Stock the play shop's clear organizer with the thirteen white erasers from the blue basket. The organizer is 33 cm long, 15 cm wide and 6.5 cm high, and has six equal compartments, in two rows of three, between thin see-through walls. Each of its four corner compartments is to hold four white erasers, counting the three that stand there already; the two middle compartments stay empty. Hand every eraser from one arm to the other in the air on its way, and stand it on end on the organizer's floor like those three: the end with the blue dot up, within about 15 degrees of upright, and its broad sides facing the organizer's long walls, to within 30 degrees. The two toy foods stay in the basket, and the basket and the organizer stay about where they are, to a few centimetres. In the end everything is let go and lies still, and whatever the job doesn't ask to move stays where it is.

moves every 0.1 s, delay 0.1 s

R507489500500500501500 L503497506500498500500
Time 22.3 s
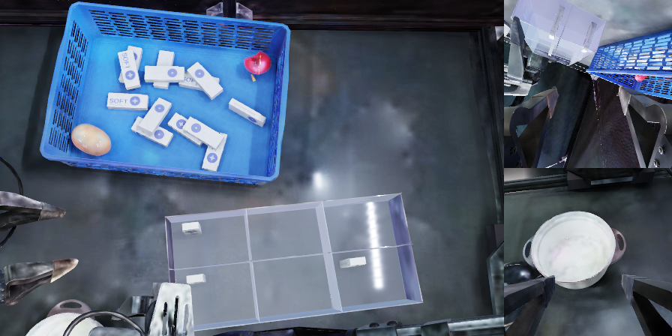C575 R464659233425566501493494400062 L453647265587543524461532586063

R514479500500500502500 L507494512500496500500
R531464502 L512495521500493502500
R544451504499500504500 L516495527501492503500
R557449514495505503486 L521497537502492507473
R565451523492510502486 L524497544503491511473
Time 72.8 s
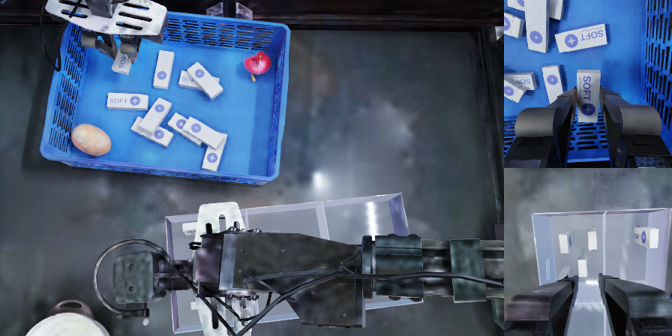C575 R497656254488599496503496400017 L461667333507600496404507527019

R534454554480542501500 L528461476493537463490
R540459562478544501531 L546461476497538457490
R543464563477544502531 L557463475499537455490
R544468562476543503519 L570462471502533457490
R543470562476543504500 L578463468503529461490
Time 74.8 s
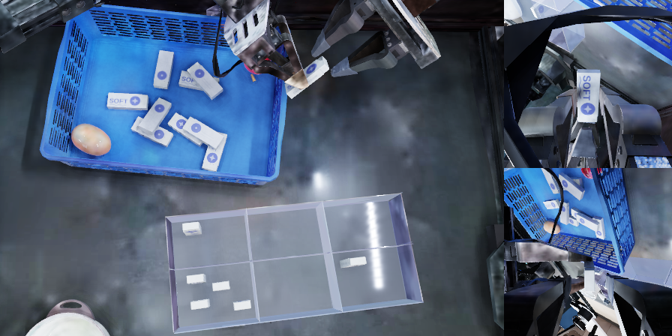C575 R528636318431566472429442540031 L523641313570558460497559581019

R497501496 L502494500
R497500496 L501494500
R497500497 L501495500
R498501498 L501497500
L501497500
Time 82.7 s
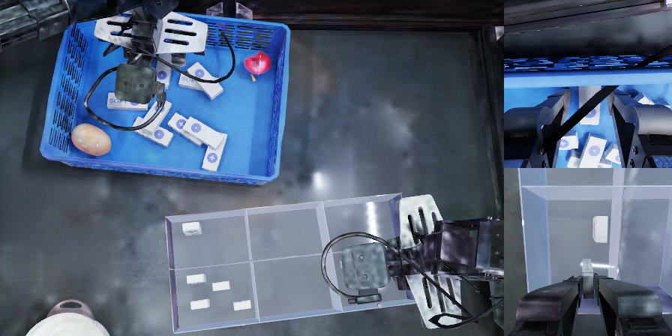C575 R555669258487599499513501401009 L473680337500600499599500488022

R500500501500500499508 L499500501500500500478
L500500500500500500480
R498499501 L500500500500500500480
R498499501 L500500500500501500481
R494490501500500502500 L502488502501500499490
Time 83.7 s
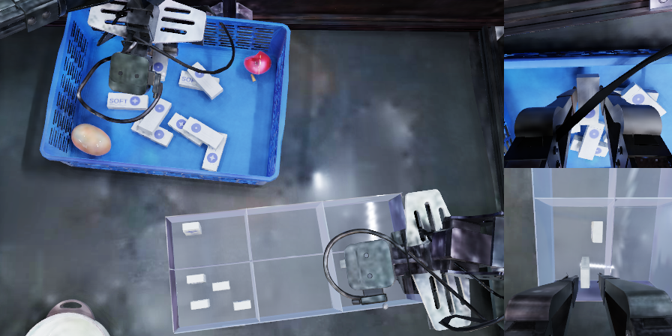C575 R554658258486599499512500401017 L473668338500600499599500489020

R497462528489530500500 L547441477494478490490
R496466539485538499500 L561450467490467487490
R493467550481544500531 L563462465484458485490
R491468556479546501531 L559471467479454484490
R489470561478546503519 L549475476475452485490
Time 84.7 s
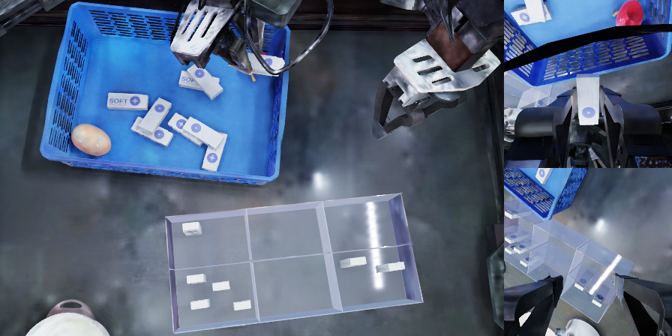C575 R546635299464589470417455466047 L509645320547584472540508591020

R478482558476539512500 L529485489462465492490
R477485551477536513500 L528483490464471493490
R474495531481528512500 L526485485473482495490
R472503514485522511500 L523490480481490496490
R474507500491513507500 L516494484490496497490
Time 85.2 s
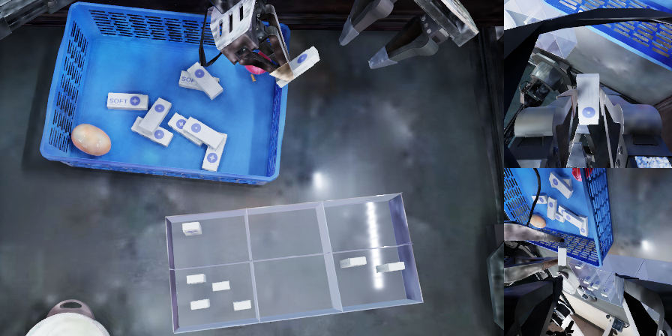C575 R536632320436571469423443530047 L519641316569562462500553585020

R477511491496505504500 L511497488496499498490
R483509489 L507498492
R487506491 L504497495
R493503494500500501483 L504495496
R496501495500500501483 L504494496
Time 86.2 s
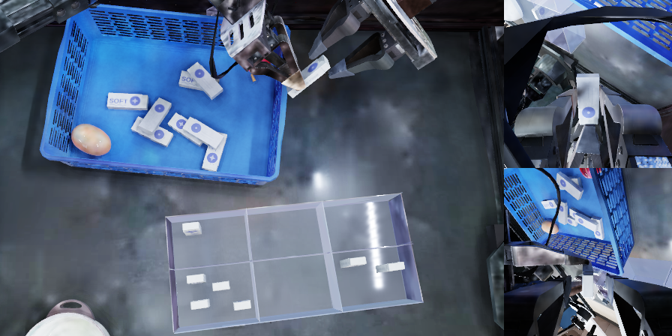C575 R527637317431567471428443539031 L522641313571558460498558581020

R500497498 L501497499
R500497498 L500497501
R500496499 L500497501
R500497499 L500497501
R500496500 L500497501
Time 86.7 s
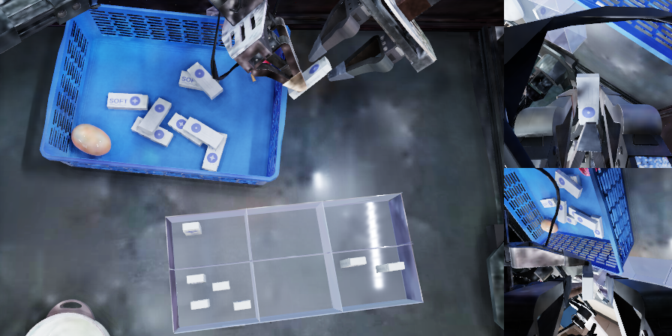C575 R527637317431566470428443539031 L523641313571558460498558581020

R500497500 L500497500
L501498500
L501498500
L500498500
L500498500
L500498500
hold
L500498500
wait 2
R499500500500500500470
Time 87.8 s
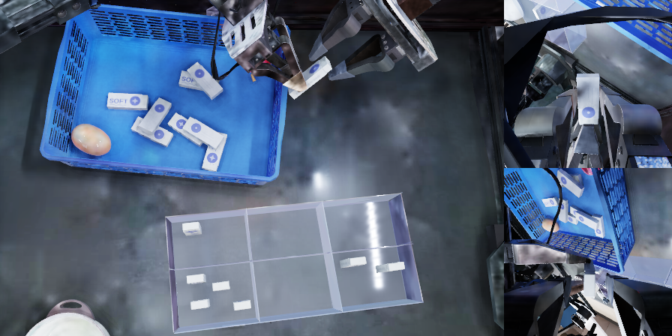C575 R527637317431566471428442539031 L523641313571558460498558581020

R500500501500500500470
R499500500500500500483
R499500500500500501492
R499500500500500501493
R499500500500500500493
L500500500500500500521
L500500499500500500521
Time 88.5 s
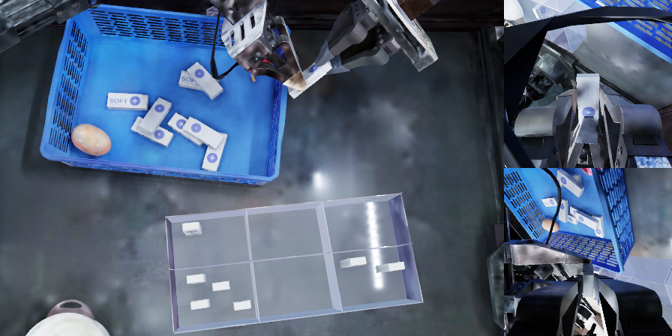C575 R527637317431566471428442539008 L523641313571558460498558581021

L500500500500500500517
hold
hold
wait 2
L493491507
L486481513501499499500
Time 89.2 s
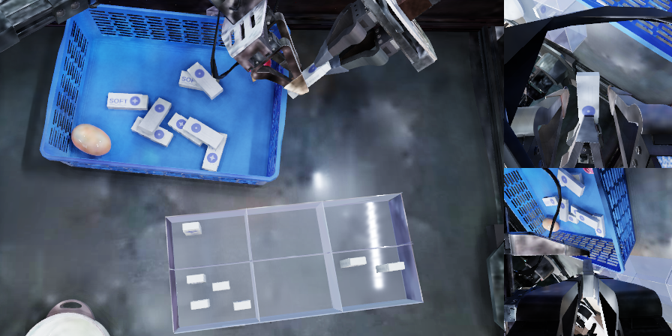C575 R527636316431566471428442539008 L523640313571558460499558581039

R507492506502500500493 L482480503498496503500
R512482512504500501493 L481483494494493508500
R518478501510490498493 L479496482486485521500
R522479491515480495493 L478505477480479531500
R524488467520469492493 L479511478479472536500
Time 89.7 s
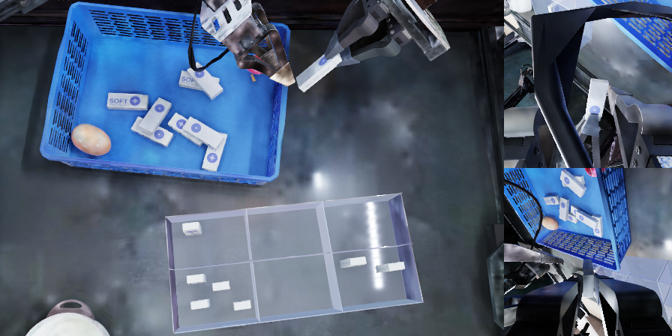C575 R532632317436570469423441525008 L515633310565566462473567569039

R525496450523462490493 L480514484480468538500
R522501435526456490493 L480524492482464538500
R521507428526454491493 L480532496484461539500
R519511426527453493493 L481533502489458537500
R519514426527453494493 L481532504492456535500
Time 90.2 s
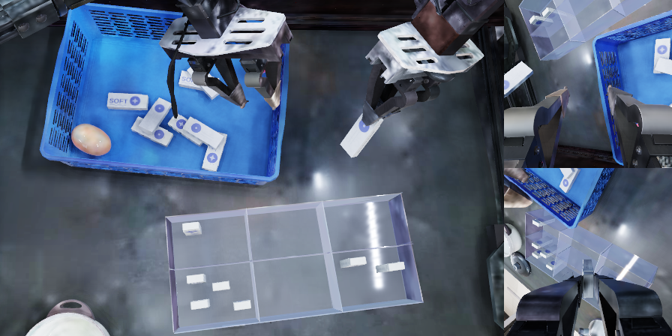C575 R541631291466589469426454451008 L507641305541586470412546513039

R516517427526452496493 L482533507496454533500
R515521429526452497493 L482535509498453531500
R513526435525454499493 L479541514501451529500
R511529440524455500493 L478544517504450528500
R506529456520462501493 L478544520506455524500
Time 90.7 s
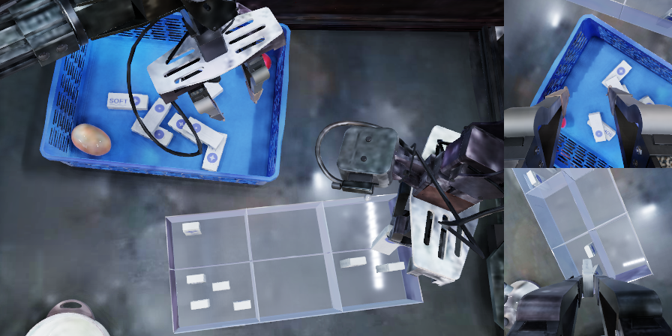C575 R546638260482598488482485403008 L501651308517598488419507441039

R503529469517468501493 L479542523507460520500
R502529487511481500493 L484534519506474514500
R501528496506490499493 L488527514504484509500
R504524501503497496493 L491521507502493506500
R506521502501499495493 L491520503500497506500
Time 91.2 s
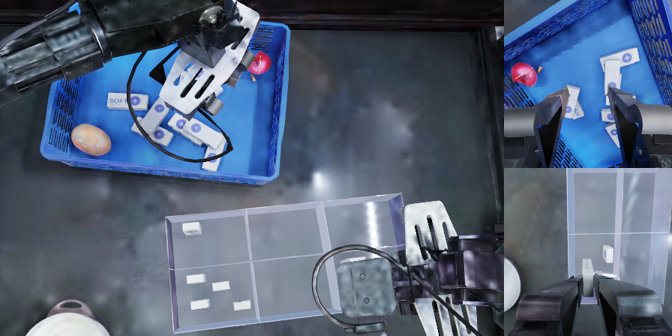C575 R546646251481598498512500401008 L497658315505600500446502416039

R506515501501500495493 L491519501499499505500
R504511501501500496493 L491518500499499505500
R504510501500500497493 L493517500499499505500
R504509501500500497493 L493515501499499504500
R503509502500501497493 L493515501499499504500
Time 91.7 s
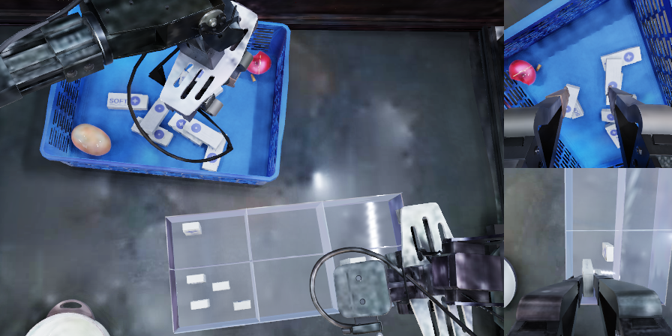C575 R547648252483599498513500401008 L496659315504600500447502415039

R503508501500501497493 L493515501500499505500
R502506501 L495512501500499504500
R502504501 L496508500
R501502501 L498504500
L498502500
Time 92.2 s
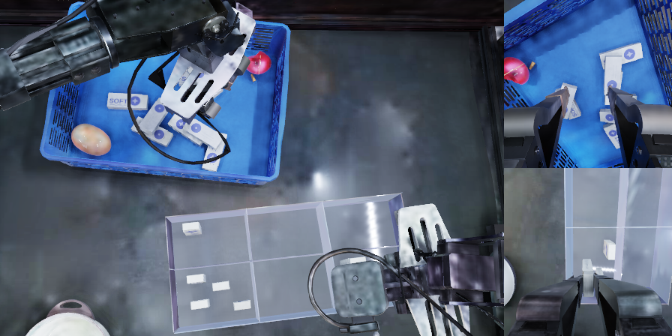C575 R548650252485599498513500401008 L495663315500600500447500415039

L499501499
hold
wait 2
R500506501 L498497494500500499500
R500512501 L495494489501500498500
R499525501 L492500481501500497500
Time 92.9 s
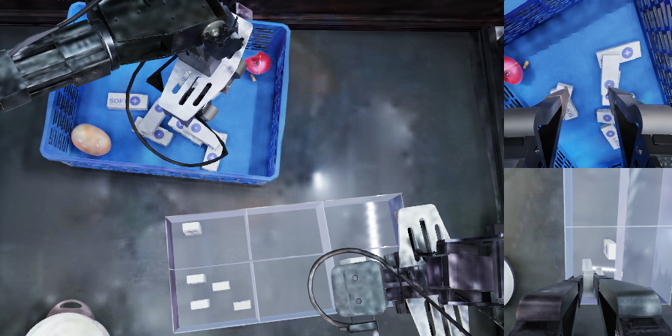C575 R548652252485599498513500401008 L493664314498600499448498415039

R499535501 L491506476501500497500
R499534501 L494521482
R500530501 L498530490500501499500
R500519500 L500525497
R500513500 L500521499
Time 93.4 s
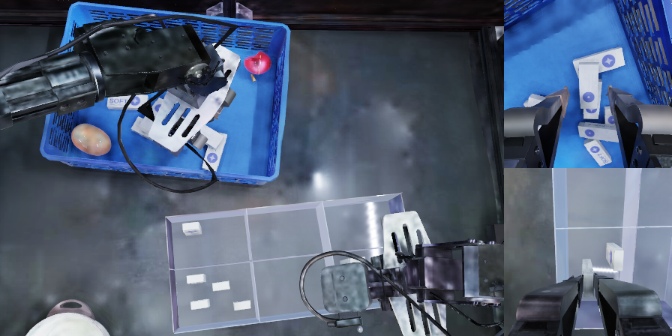C575 R548665252486599499512500401008 L490674307500600499448500415039

R499508500 L500514499
R500507500 L500509500
R500505500 L501505500
R501504500 L501503499
R501502500
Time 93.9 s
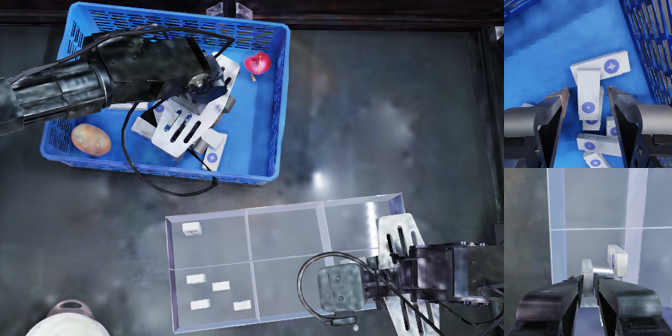C575 R548667252485599499512500401008 L490677307500600499448500415039

hold
hold
hold
R500501500500499500514 L499501500500500500461
R500501500500499500511 L500500499500500500461
R500500500500500500508 L500500500500500500474
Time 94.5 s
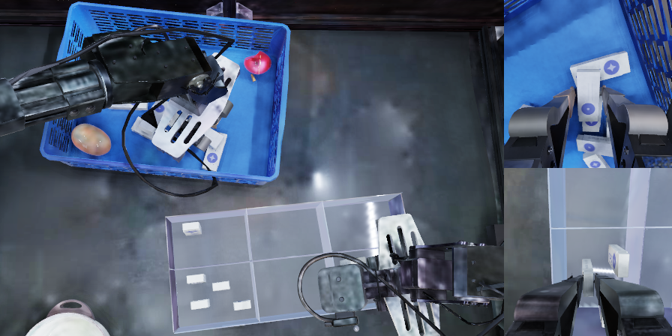C575 R548668252485599498513500401017 L490678307500600499448499415020

L500500500500500500480
L500500500500500500481
L500500500500500500481
R497491500500500502500 L503488502501500499490
R494482500501500503500 L506475503502500497490
R494469500501500503500 L504458506502500497490
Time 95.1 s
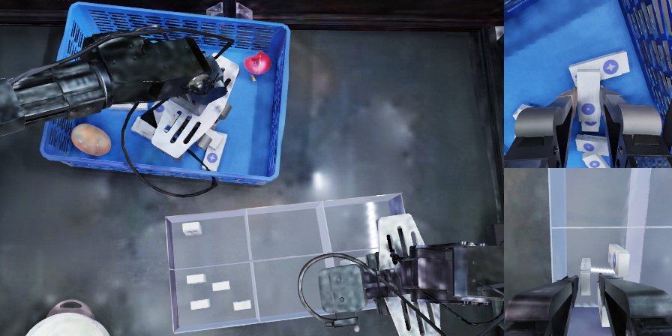C575 R548667252486599498513500401017 L490677307499600499448499415019

R494459500500500503500 L504443508502500496490
R495455507497508502500 L508440508498517491490
R496455513494517502500 L512444508494533486490
R495460530489530500500 L517455509493544481490
R495463541485537499500 L521464508493547478490
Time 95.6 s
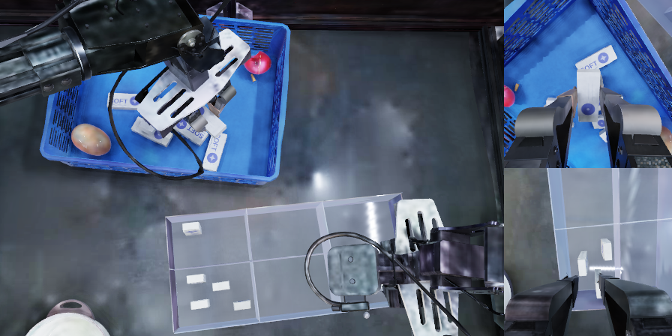C575 R548653255485599496500496400017 L493661308508599492426500433019

R494465555482543499531 L526468508497548473490
R493466561480545500531 L527473507499548471490
R492468566478546502519 L529475508504547468490
R492469568477545503500 L530475508507545466490
R490471569477544505500 L532476508511543463490
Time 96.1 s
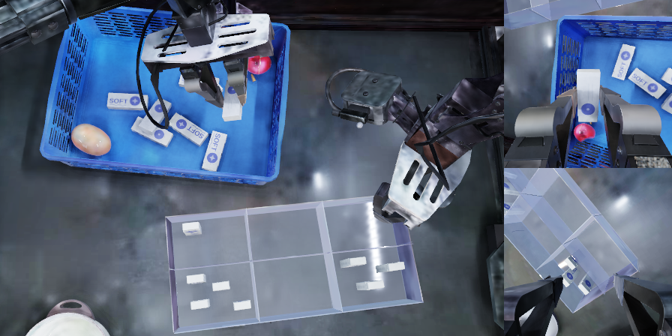C575 R546639282477595477434468432047 L503649310536589472409541512019

R488473570477543507500 L533476509513541461490
R486475569476542509500 L532477512517537460490
R485476570475542511500 L531476516520534459490
R483481563476538512500 L532472516522528461490
R480484556479535513500 L532468514522524463490
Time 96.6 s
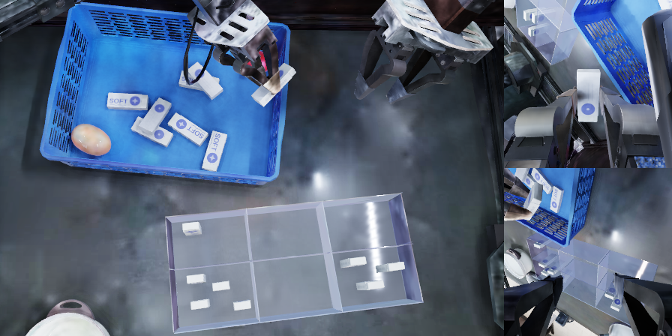C575 R541632308453582467414449496047 L514644313560571463462566565019

R477493536483528512500 L529472504517517472490
R476501520486523512500 L526479496511512480490
R474507503492513508500 L516492493504506490490
R474510491496505504500 L509502492500503497490
R479507487 L505500496
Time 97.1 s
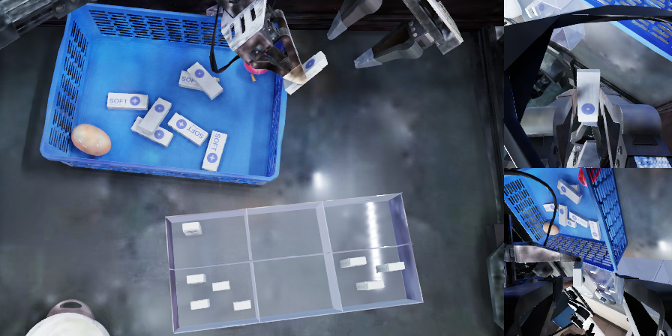C575 R532635320431567472428442540047 L523641313570559460497558581019

R483505487 L503496498
R489502492500499501483 L503492500
R492501495500499501483 L503492500
R495499497500499501489 L503491500
R496497496 L503492500
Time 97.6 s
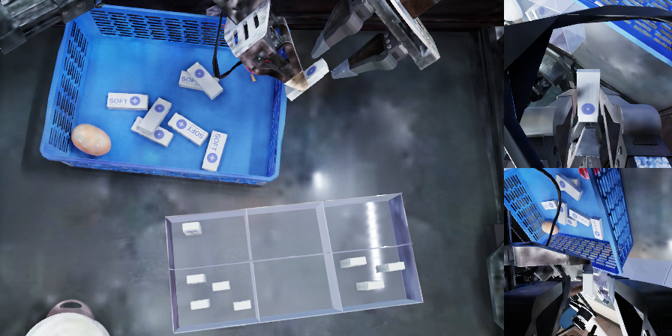C575 R528637317431566471428443540031 L523642313570559459497559581019

R496496496 L503492500
R496496496 L503493500
R496496496 L502494499
R498496497 L501496500
R499496499 L500496500
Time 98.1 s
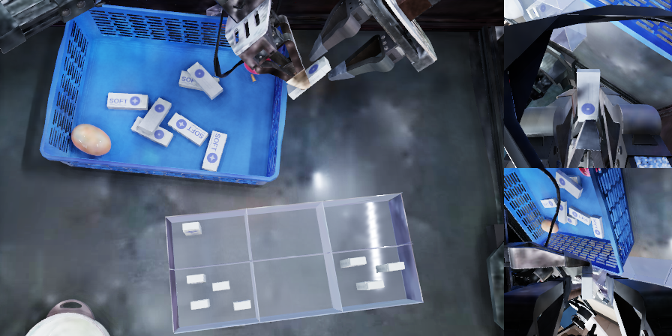C575 R527637317431566471428443539031 L524641313570558460498559581019

R500497500 L500496500
R500497500 L500497500
R500497500 L500497500
R500497500
R500497500
R500497501
R500498501
R500498501
L500498501
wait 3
R500499501500500500469
R499500500500500500469
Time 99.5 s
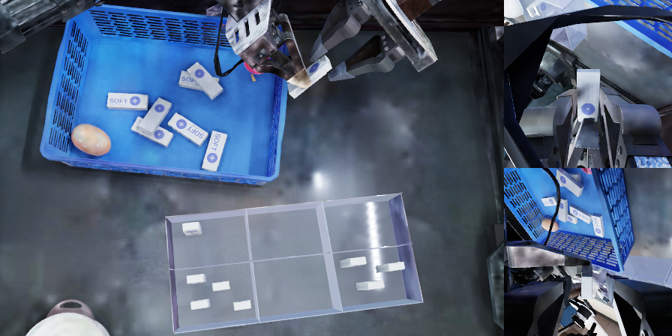C575 R527637316431566470428442539018 L524640313571558460498559581019

R500500501500500500483
R500501500500500500492
R500501500500500500493
R500501500500500500493
L500500499500500500521
L500500499500500500521
L499501500500500500518
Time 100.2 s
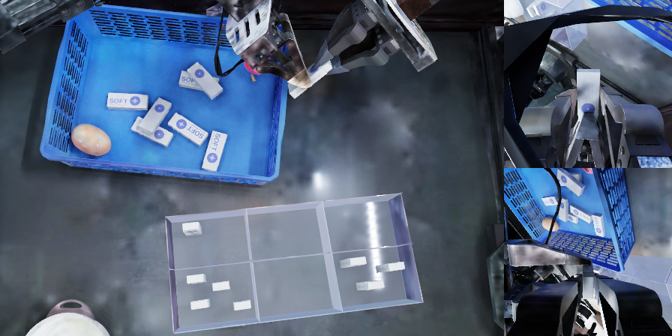C575 R527636316431566470428442539008 L524640313571558460498558581029

hold
hold
L499502499
L499502499
L494494506500499500500
L489485511501499499500
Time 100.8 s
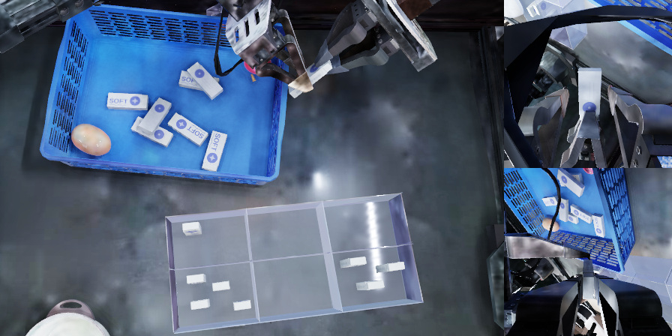C575 R527636317431566470428442539008 L524639313571558460498558581039

R507490505502499500493 L481482511502499501500
R513480510505498500493 L473483511504499503500
R518478497513485497493 L461493510508500510500
R521480481519474493493 L452503511512501515500
R520490453524461490493 L445516513515503521500
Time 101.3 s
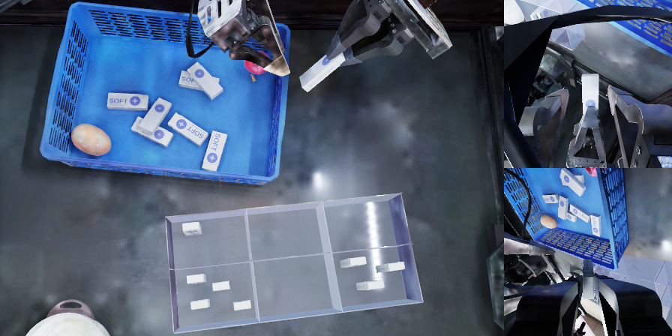C575 R531632317435570469424441526008 L514633316568564464496551586039

R517497434528453488493 L440526516517504524500
R513504420530449490493 L441534514518506525500
R512510416530447491493 L445537511518508525500
R511515416530447494493 L446539513518509524500
R509519418530447495493 L446542515517509524500
